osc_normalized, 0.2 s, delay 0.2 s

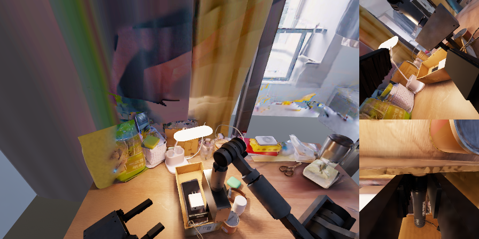R 451 -118 36, 0 0 -100, -98 -17 0, 20. L 374 76 173, 62 -79 5, -45 -40 -79, 72. Base. Camera 123 1 688, 82 -1 -57, 0 -100 0

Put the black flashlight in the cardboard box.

[0.000, 0.000, 0.000, 0.000, 0.000, 0.000, 0.13, 0.000, 0.000, 0.000, 0.000, 0.000, 0.000, -0.99, 0.000, 0.000, 0.000]
